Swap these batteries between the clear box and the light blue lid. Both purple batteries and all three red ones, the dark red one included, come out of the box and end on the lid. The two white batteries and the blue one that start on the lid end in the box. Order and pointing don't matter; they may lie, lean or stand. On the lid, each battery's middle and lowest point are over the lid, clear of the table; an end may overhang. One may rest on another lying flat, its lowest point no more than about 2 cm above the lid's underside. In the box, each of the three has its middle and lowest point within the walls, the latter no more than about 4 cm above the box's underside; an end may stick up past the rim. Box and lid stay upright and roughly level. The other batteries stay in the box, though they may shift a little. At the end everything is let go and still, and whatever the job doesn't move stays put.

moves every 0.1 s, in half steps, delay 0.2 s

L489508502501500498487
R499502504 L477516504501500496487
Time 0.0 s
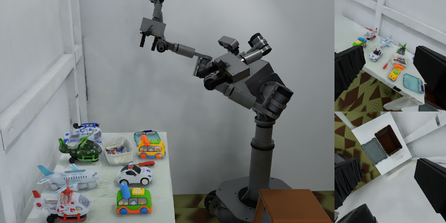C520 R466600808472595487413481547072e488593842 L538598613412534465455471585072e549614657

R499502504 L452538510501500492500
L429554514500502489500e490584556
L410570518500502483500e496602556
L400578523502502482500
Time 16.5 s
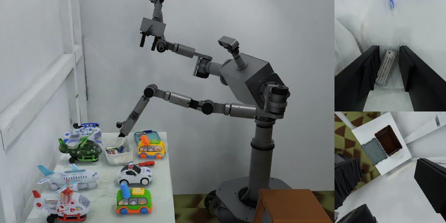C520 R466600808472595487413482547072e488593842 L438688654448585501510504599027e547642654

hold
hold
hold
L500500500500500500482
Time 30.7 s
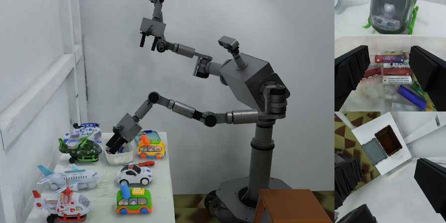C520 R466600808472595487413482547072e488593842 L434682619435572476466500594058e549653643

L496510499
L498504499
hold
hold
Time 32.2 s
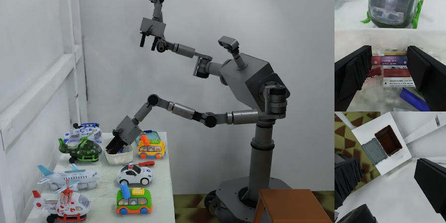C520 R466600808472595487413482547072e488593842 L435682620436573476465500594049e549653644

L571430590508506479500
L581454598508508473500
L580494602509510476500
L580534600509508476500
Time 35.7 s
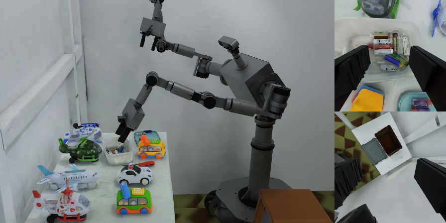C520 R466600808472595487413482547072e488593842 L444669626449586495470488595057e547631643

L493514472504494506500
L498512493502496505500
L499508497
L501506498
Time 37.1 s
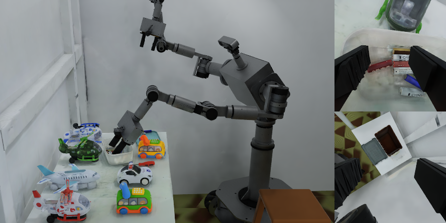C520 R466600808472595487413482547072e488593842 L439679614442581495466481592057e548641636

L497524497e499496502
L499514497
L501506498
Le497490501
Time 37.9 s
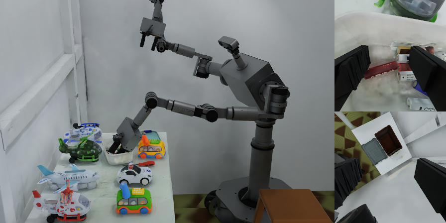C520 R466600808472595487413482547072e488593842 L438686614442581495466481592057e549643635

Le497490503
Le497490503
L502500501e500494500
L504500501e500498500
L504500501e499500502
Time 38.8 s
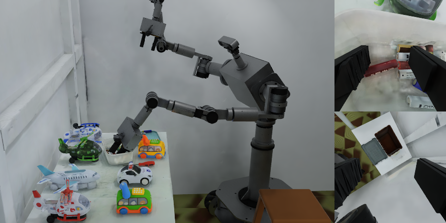C520 R466600808472595487413482547072e488593842 L439685614442581495466481592057e549645635

hold
L503500503
L505500504
L506502502
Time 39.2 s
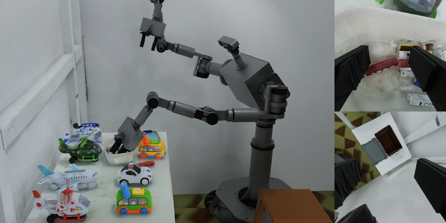C520 R466600808472595487413482547072e488593842 L440685614442581495466481592057e549647635

L503502503
L503500503e499500502
L505500504
L505500504
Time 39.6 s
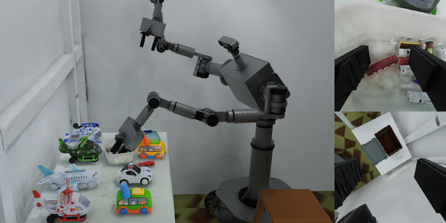C520 R466600808472595487413482547072e488593842 L441685614442581495466481592057e550649635

L503500503
L503502503
L505502504
L505500504
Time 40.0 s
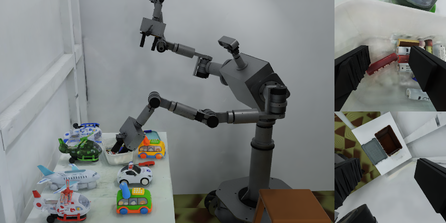C520 R466600808472595487413482547072e488593842 L442685615442581495466481592057e550650635

L505500504
L503500503
L503500503
L505500504
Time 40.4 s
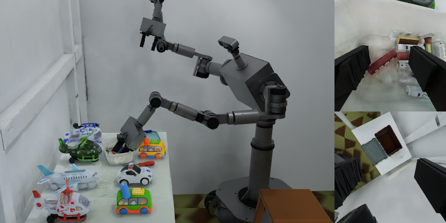C520 R466600808472595487413482547072e488593842 L442685615442581495466481592057e550652635

L505500504
L505500504
L505502504
L503502503
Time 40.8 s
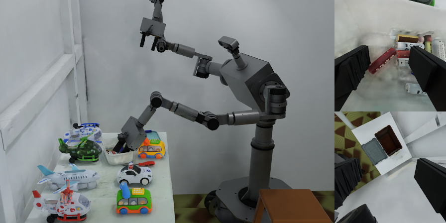C520 R466600808472595487413482547072e488593842 L443685616442581495466481592057e551653635

L503500503
L505500504
L505500504
L504500506
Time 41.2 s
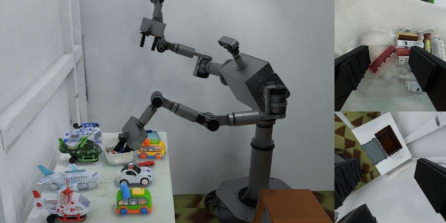C520 R466600808472595487413482547072e488593842 L444685616442581495466481592057e551654635

L503500503
L501500503
L499496502
L499494502
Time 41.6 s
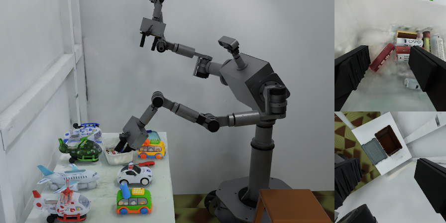C520 R466600808472595487413482547072e488593842 L445685617442581495466481592057e551656635

L501496503
L501496503
L499494502
L499494502
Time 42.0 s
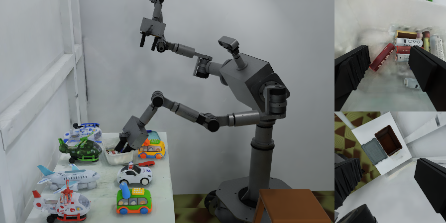C520 R466600808472595487413482547072e488593842 L445685617442581495466481592057e551655635

L499494502
L501498503
hold
hold
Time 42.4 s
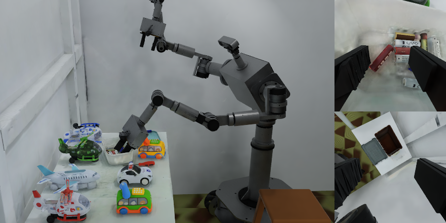C520 R466600808472595487413482547072e488593842 L445684617442581495466481592057e551654635

hold
hold
hold
hold
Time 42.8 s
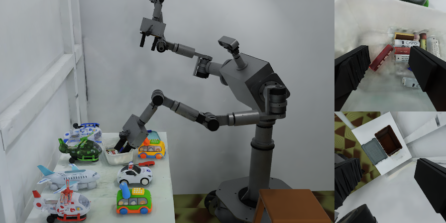C520 R466600808472595487413482547072e488593842 L445683617442581495466481592057e551654635

L502496494492522493468
L503494486483544487468
L504494482481548489491
L503498486481548489500
L503506492489526494500
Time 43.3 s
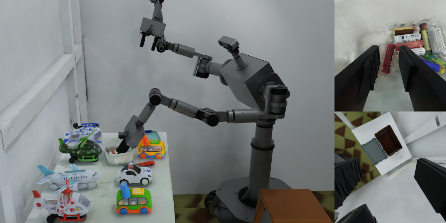C520 R466600808472595487413482547072e488593842 L445684616447585501487491599027e550647634

L500506500
L500520500
L502522501
L500514500
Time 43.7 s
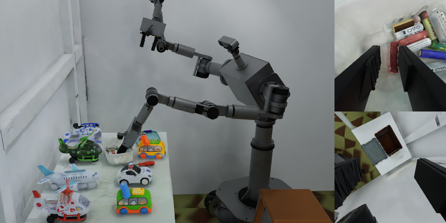C520 R466600808472595487413482547072e488593842 L446685615450586503503498600025e549639633

L500506500
hold
hold
hold
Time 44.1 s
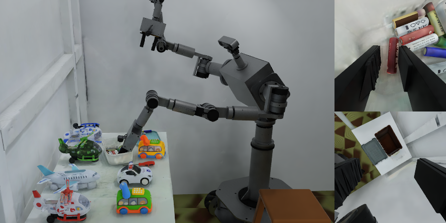C520 R466600808472595487413482547072e488593842 L446688615450587503503498600025e549641632

hold
L500500500500500500484
L501500498500500500484
hold
hold
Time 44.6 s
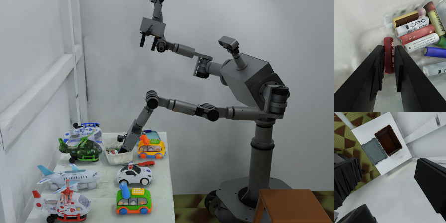C520 R466600808472595487413482547072e488593842 L446688615450587503503498600013e549641632

hold
L498488499500500500506
L498476499
L501448509500498500500
L502424518500494500500
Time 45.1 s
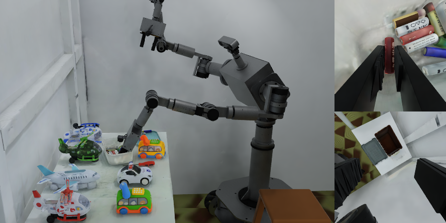C520 R466600808472595487413482547072e488593842 L446686615450587503502497600013e549639633

L509426544500492500500
L518436568500490500500
L538470595497488501500
L562500616497488501500
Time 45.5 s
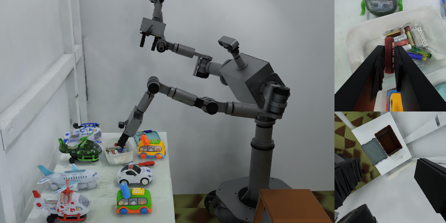C520 R466600808472595487413482547072e488593842 L448671623451587500496497600013e549639638

L588528632497490501500
L613546640497490501500
L601550631499490502500e537608590
L589560616501490498500e540584587
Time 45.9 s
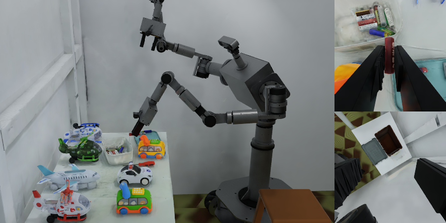C520 R466600808472595487413482547072e488593842 L464672646450587494487499599013e550657648

L556550585500492500500
L528544551498494499500
L513532522
L504520506e506514485
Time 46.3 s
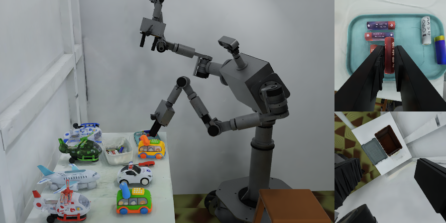C520 R466600808472595487413482547072e488593842 L480684668451587489478500598013e558674663

L502514501e502506477
L501506498
hold
hold
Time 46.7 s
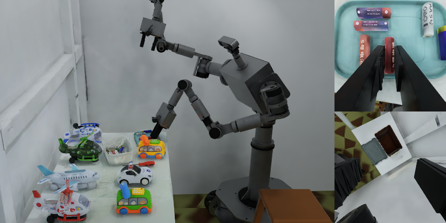C520 R466600808472595487413482547072e488593842 L481687669452587489478500598013e559677662

hold
hold
L500500500500498500514
L500500500500498500508
hold
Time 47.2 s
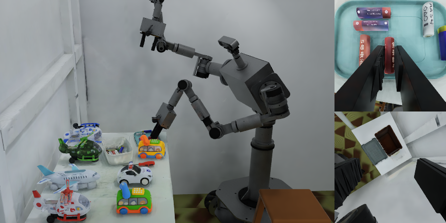C520 R466600808472595487413482547072e488593842 L481687669452587489478500598018e559677662

hold
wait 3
L502488501
L506474502
L490468511501502498500
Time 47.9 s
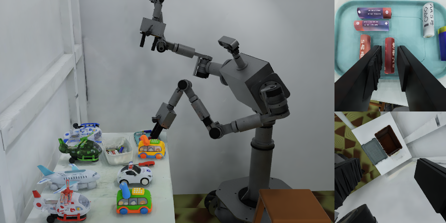C520 R466600808472595487413482547072e488593842 L481687669452587489478500597021e558675662

L476468519501502496500
L448480532502502494500e473438505
L422494544502502494500e471422509
L434498535500502494500
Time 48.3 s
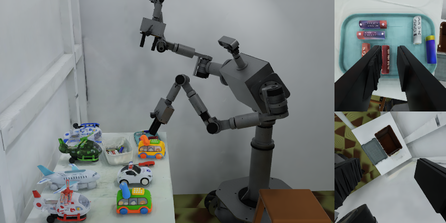C520 R466600808472595487413482547072e488593842 L475682674454588491479500598021e555667664

L447504527501502492500
L470504517500500494500
L492506504500500496500
L497502503
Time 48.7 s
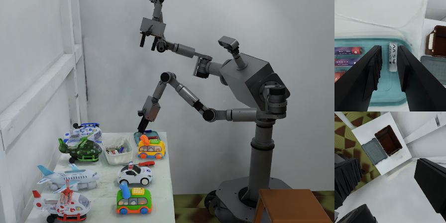C520 R466600808472595487413482547072e488593842 L464682679458590491480500598021e551655666

hold
hold
hold
L499504502
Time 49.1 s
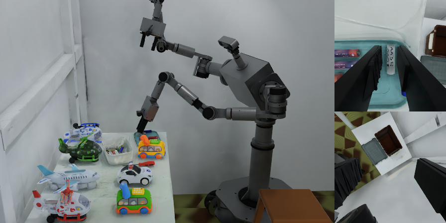C520 R466600808472595487413482547072e488593842 L463683680459591491480500598021e550653667

L499510504
L499518504
L497522501
L498518499
L498514499
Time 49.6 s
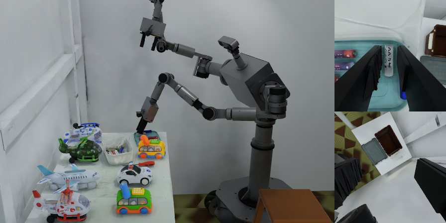C520 R466600808472595487413482547072e488593842 L463685681459591492480500598021e550654667

L498508499e499498487
L500504500e497494484
hold
hold
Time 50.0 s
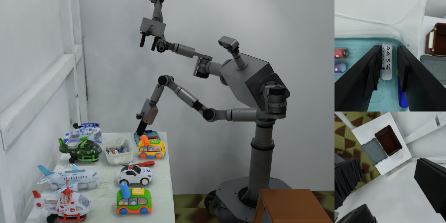C520 R466600808472595487413482547072e488593842 L463688681459591492480500598021e551655666

hold
hold
L500500500501502498488
L500500500500502500488
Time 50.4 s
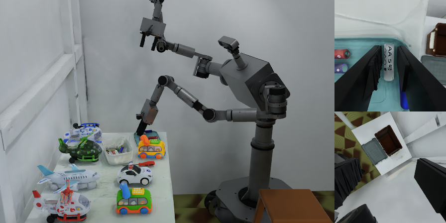C520 R466600808472595487413482547072e488593842 L463688681459591492480500598021e551655665

hold
hold
hold
L497486486500500500506
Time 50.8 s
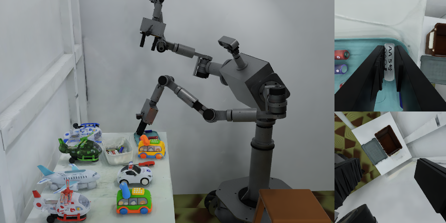C520 R466600808472595487413482547072e488593842 L462687681459591492481500598013e550655665

L493472472
L483442436
L477422411499498502500
L472436390499496504500
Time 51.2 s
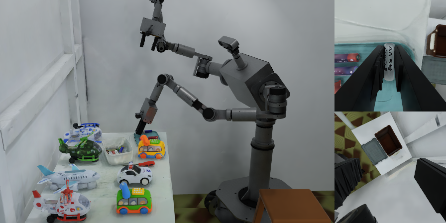C520 R466600808472595487413482547072e488593842 L461682674459591492482500598013e549650661

L469456376500496504500
L469478371500496504500
L471494370499496504500
L472498374499496504500
